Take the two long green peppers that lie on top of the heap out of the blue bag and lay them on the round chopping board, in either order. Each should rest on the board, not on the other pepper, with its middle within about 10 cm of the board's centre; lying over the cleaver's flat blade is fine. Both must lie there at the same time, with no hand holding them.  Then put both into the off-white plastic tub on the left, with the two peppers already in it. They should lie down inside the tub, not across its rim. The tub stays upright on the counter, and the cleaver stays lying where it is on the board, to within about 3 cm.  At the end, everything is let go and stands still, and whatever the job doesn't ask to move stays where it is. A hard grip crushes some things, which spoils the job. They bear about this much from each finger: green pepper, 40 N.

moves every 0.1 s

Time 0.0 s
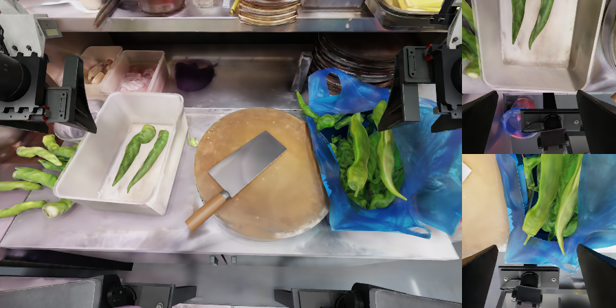C558 R572567305501589546600501498087 L426568309503590543600499497087

R501508506499501497463
R501517511499502495463
R502532521498504490479
R504541526496506487500
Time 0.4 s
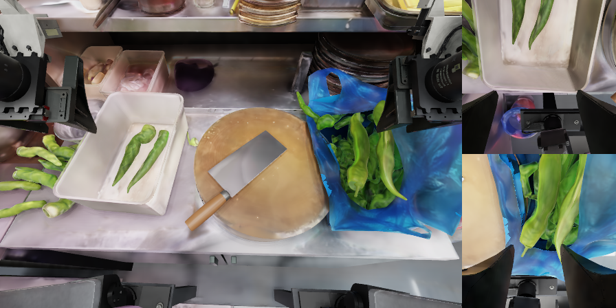C558 R572574311505589545600495498050 L426568309503590543600499497087

R505541525496507485500
R508539523495508485500
R508529517496507487500
R508520513498506489500
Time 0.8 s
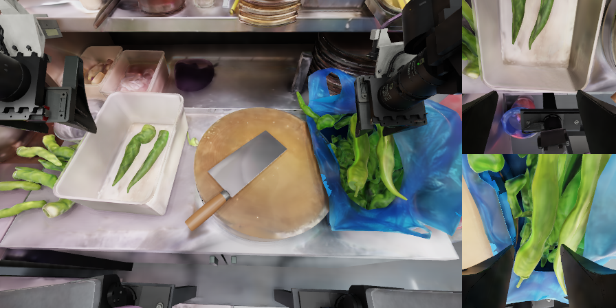C558 R573587318519590540598483494050 L426568309503590543600499497087

R506509507500504493500
R504503504501503495500
R502500502501502497500
R501499502
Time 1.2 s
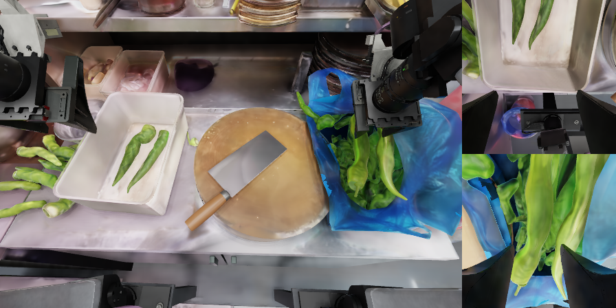C558 R574589319523589539597479491050 L426568309503590543600499497087

R500499502
R500499503
R500499502
hold
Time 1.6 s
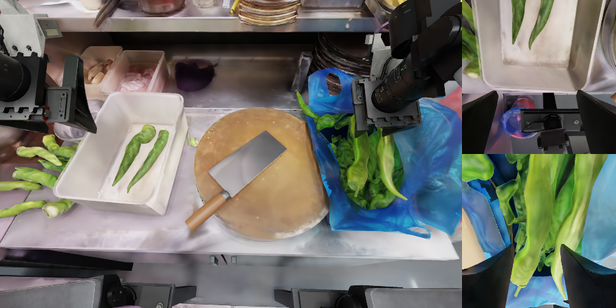C558 R574589319524589539597478490050 L426568309503590543600499497087

hold
hold
R503512505
R506523510
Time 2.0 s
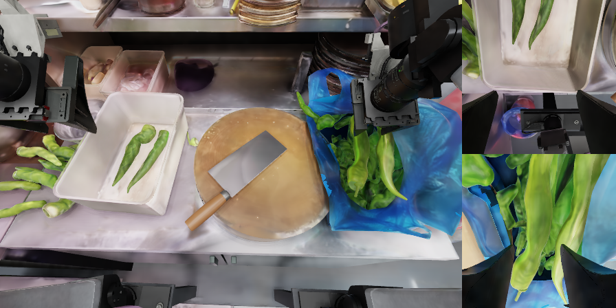C558 R574590321525588541597477490050 L426568309503590543600499497087

R509534510
R512537509
R512532507
R512526506
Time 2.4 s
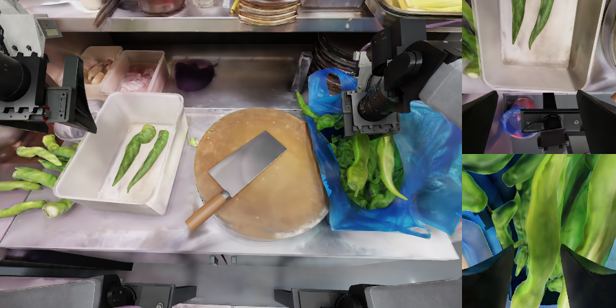C558 R576602325526588540597477489050 L426568309503590543600499497087

R508515503
R506508499
R504504498
R504502498
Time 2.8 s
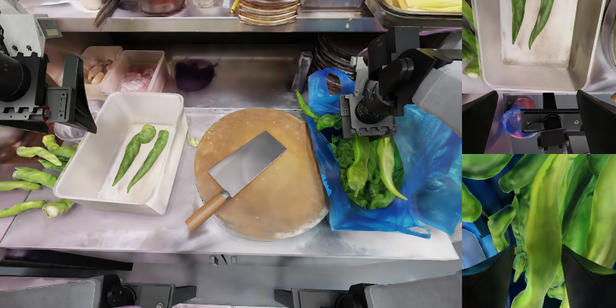C558 R577604326526588540597476490050 L426568309503590543600499497087

R504502498
R504501498
R503501499
R502501499
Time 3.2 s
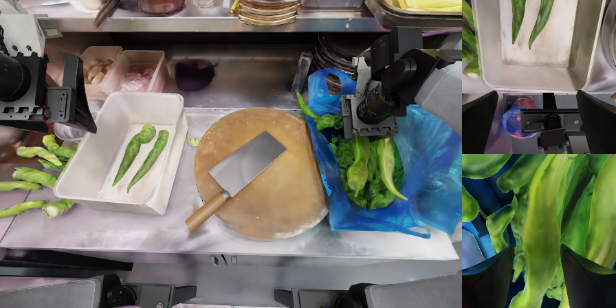C558 R578604326524589540597477490050 L426568309503590543600499497087

hold
hold
hold
hold
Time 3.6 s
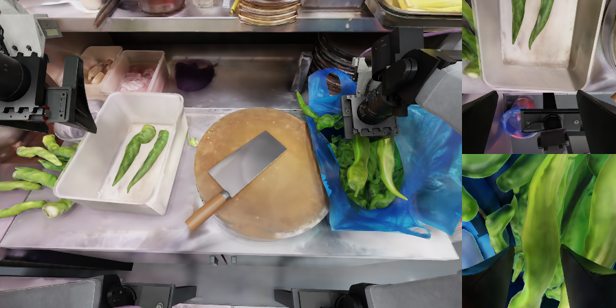C558 R578605326524589540597478491050 L426568309503590543600499497087

R501500500500501500460
R501500500500501500460
R499500500500500500466
R497500501500500501473
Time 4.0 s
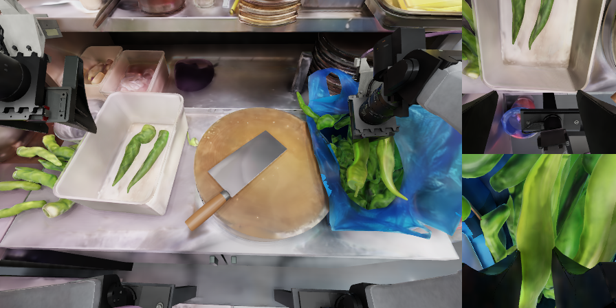C558 R579605325525589539597477490027 L426568309503590543600499497087

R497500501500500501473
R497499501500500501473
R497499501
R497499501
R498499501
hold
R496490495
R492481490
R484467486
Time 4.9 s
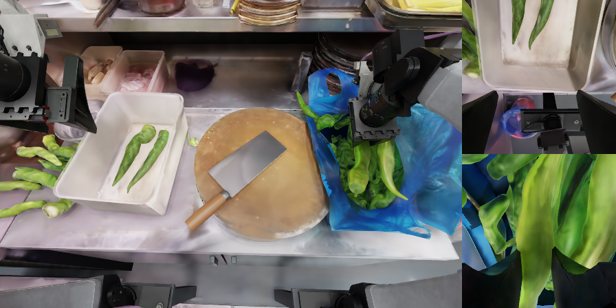C558 R578605322524591533597477490027 L426568309503590543600499497087

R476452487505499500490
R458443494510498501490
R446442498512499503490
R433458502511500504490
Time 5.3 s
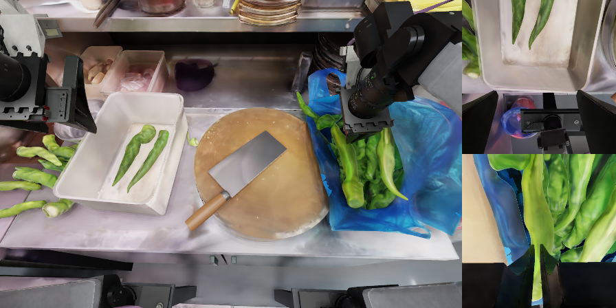C558 R562592318519592535598481496003 L426568309503590543600499497087

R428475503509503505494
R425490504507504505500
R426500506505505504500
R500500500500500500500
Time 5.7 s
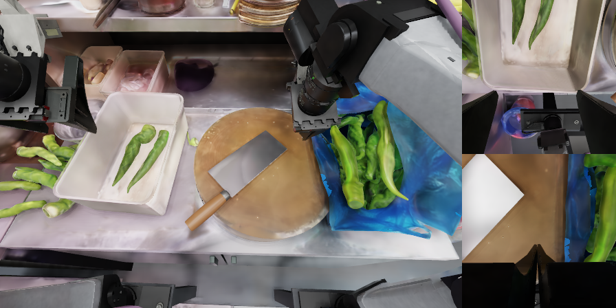C558 R537590318512592538599487499000 L426568309503590543600499497087

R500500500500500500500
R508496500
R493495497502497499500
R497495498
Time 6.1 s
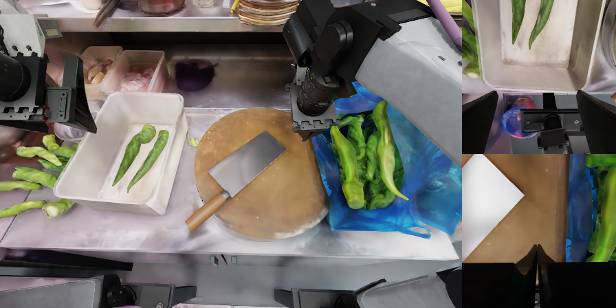C558 R538591319512592537599487498000 L426568309503590543600499497087

R500495499
R500495499
R510496494503499498540
R520496488503499497540
R540498478504500494539
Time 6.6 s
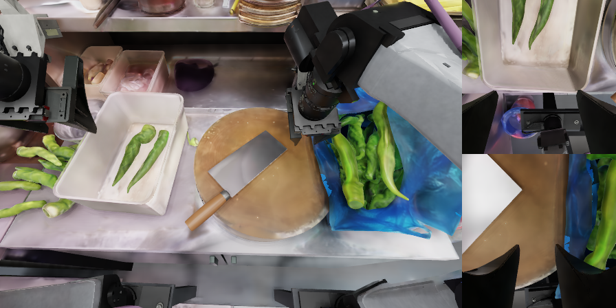C558 R540592316513592536599487499042 L426568309503590543600499497087

R555497474506500492513
R561497473506500490507
R557497475505499489500
R545499481503498490500
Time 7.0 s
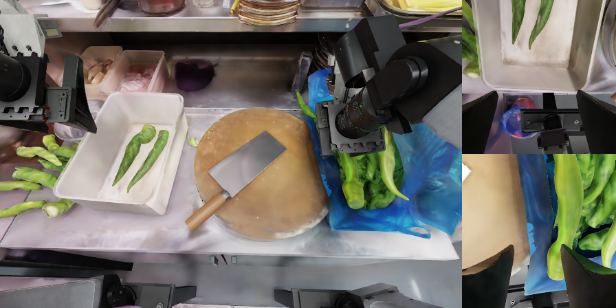C558 R556592307519589541598481497051 L426568309503590543600499497087

R536500486502498492500
R523500493502498494500
R515499496501498495500
R510499498501499496500
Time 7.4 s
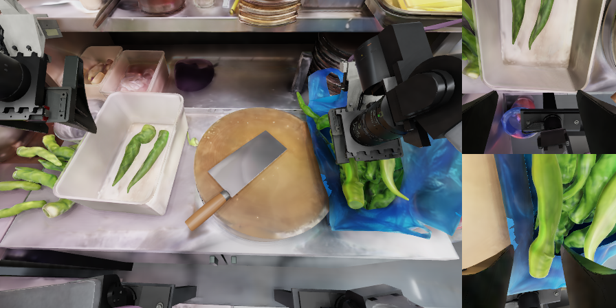C558 R561592305521589542597477499051 L426568309503590543600499497087

R509499499502500497500
R509499499502501497500
R509498498502501497500
R507497499
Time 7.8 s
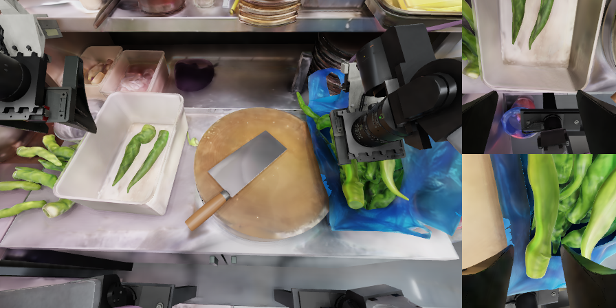C558 R562592304522588542597476499051 L426568309503590543600499497087

R505498499
R502500500
hold
hold
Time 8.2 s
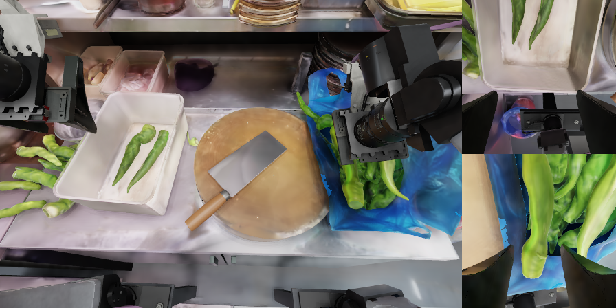C558 R563592304524587543597475498051 L426568309503590543600499497087

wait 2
R502508503499499501500
R505516507
R508528510498497502500
R508537512496495502500
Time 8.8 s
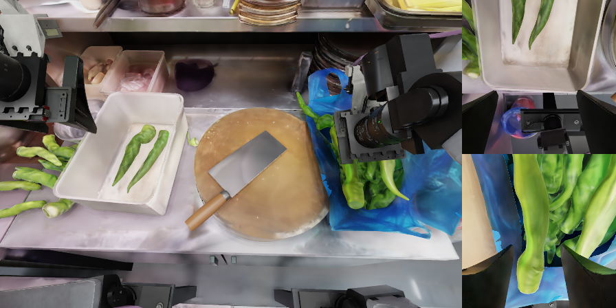C558 R567597307525586545597474496051 L426568309503590543600499497087

R505538510494494503500
R502537509494494503500
R500531508495495503500
R498526507495496503500
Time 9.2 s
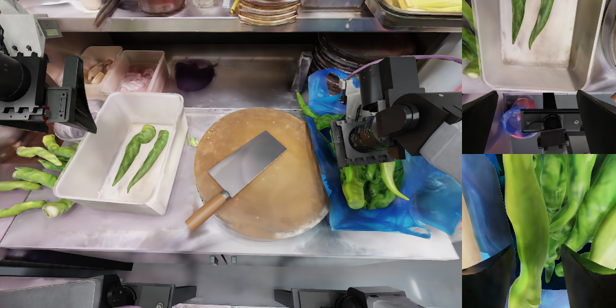C558 R569605310523586545597474499051 L426568309503590543600499497087

R497518504496497503500
R495513502496497503500
R495509501497498503500
R495508501497498503500
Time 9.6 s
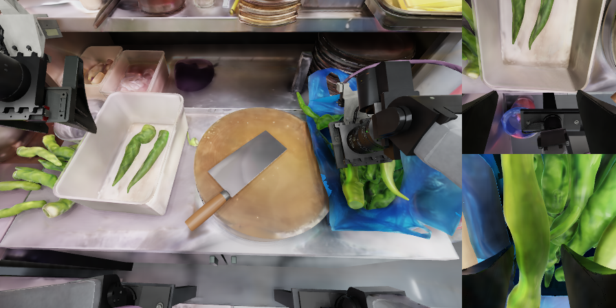C558 R570608311523587544597474501051 L426568309503590543600499497087

R495508501497498503500
R495508501497498502500
R495507501497498502500
R496507501497499502500
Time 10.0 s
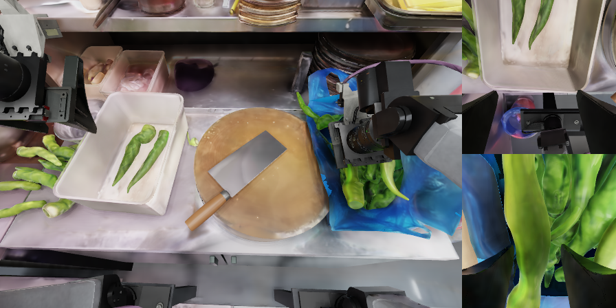C558 R570608311523587544597474501051 L426568309503590543600499497087

R496507501498499502460
R496507501498499502460
R497506500498499501465
R498504500498500501476
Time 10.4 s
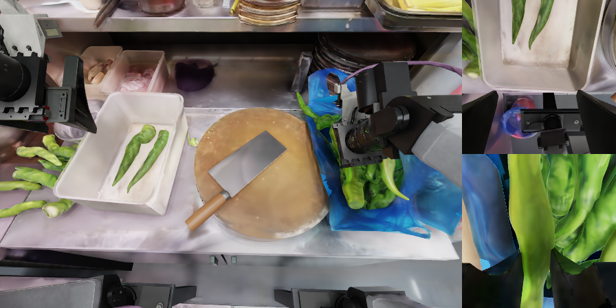C558 R569609311521588543597476503024 L426568309503590543600499497087

R499504500499500501476
R499503500499500501476
R499503500
R499503500
R499504500
R499503500
R499504500
R499504500
R499503500
R499504500
R499504500
R499503500
R498497492
R498491483
R497482473
R495473467
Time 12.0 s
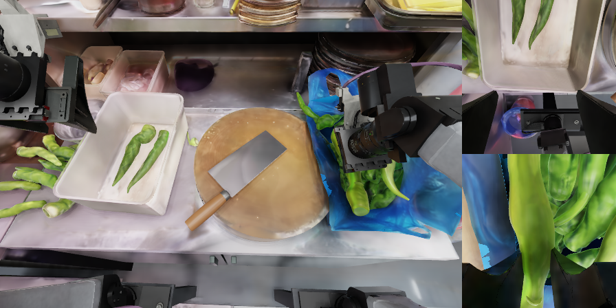C558 R569608307520589540597476504025 L426568309503590543600499497087

R485461477503502502490
R475452488505505503490
R458446506508507505490
R449447516510510505490
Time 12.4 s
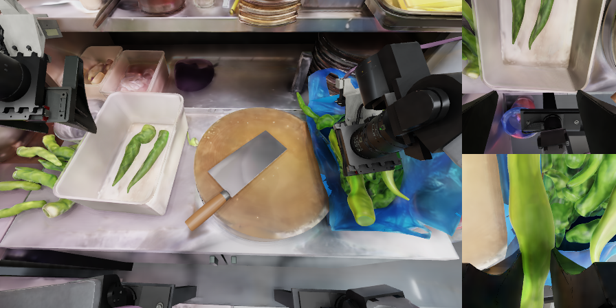C558 R559595300517591537598480505025 L426568309503590543600499497087

R442466522508513505490
R439483523507515506490
R438493522507516506490
R438496522507517506490
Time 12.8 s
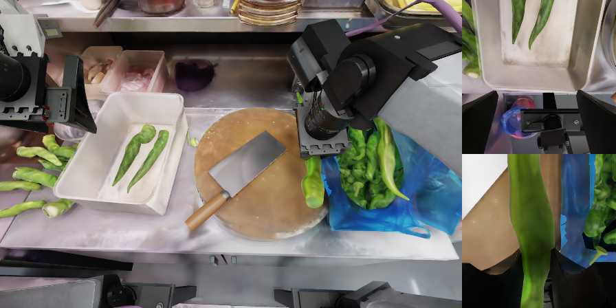C558 R538593307515592537599485497024 L426568309503590543600499497087

R439501522507517506490
R440507522507516506490
R453519516507514505490
R464527513508511504490
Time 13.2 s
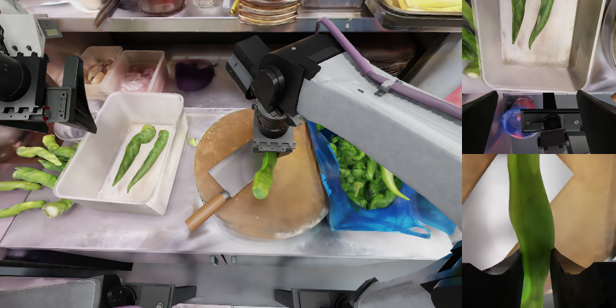C558 R519600313514592538599491486024 L426568309503590543600499497087

R481527506506509502490
R492529500503507499490
R497523499502505498490
R499517499503503498490
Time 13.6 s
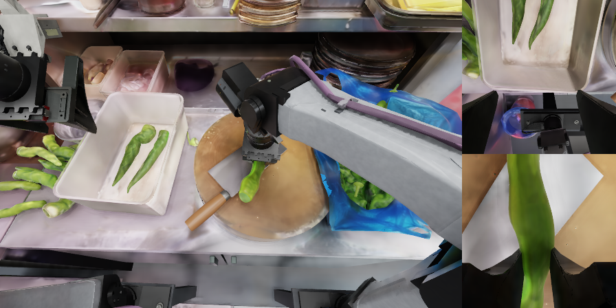C558 R515610314514591538598493480024 L426568309503590543600499497087

R500508500503502498490
R500502499502501498490
R500500498
R500500498
R500500498
R500500498
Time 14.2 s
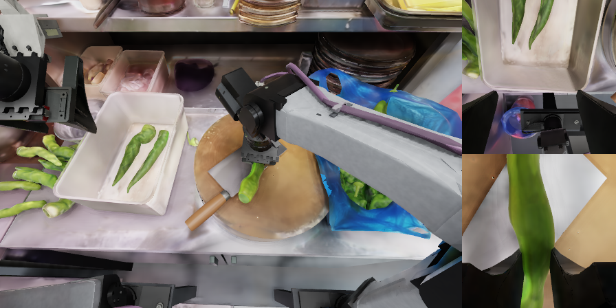C558 R515611314515591539598493480024 L426568309503590543600499497087

R500499498
R500499498
hold
hold
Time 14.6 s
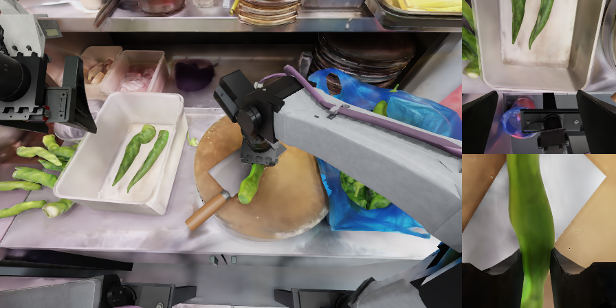C558 R515612314516590540597492479024 L426568309503590543600499497087

hold
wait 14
R499498500501500501526
R499499500501500501526
R499499501501500501522
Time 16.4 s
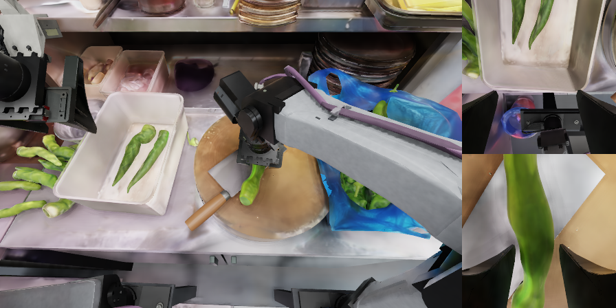C558 R515612314516590540597491479049 L426568309503590543600499497087

R499499502
R499499502
R499499502
R499499502
R499488499
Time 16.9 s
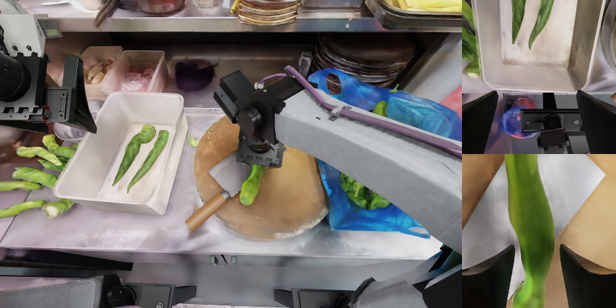C558 R515611314516590540597492479049 L426568309503590543600499497087

R499477497
R503454495
R504433498503500502500
R527436505503502498500
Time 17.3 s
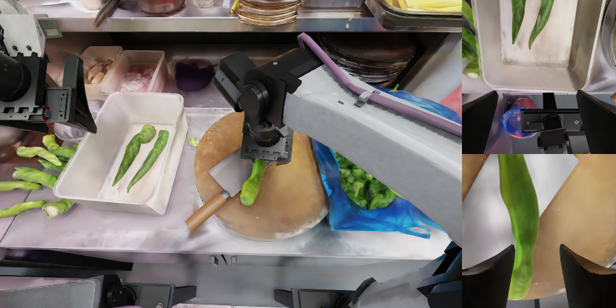C558 R518599310518591537597489480049 L426568309503590543600499497087

R549449513502504494500
R571469518499505488500
R581478522498504485500
R584481521497502484500
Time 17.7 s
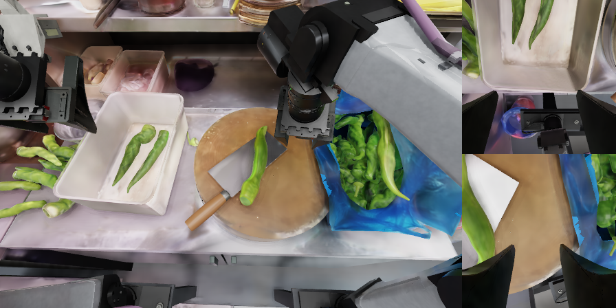C558 R538589314529590533594480472049 L426568309503590543600499497087

R585481520496501483500
R585485516496500482500
R583490513494500482500
R574497509494499483500
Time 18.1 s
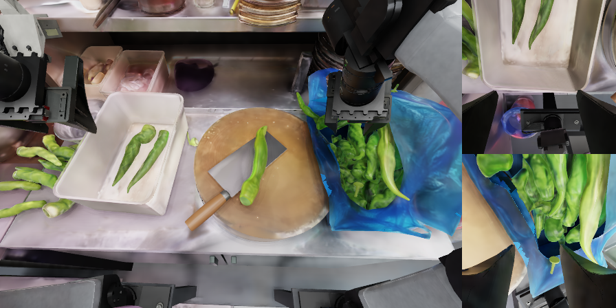C558 R564584318542586530589467468049 L426568309503590543600499497087

R565502506494499484500
R550506501493499487500
R540507495492500489500
R526503497494499492500
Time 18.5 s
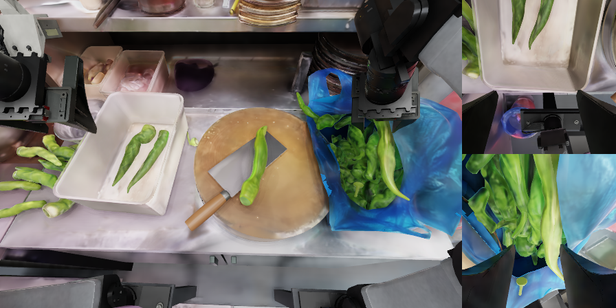C558 R578586319551582527585457469049 L426568309503590543600499497087

R517502498496500495500
R511501499497500496500
R510501499498501497500
R509501499498501497500
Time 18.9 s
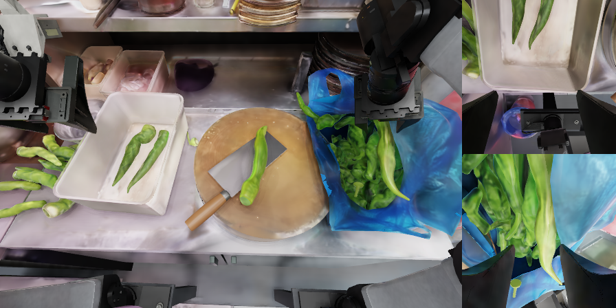C558 R579586319552582526585456471049 L426568309503590543600499497087

R509502499498501497500
R507502499498501498500
R505502499
R502502500
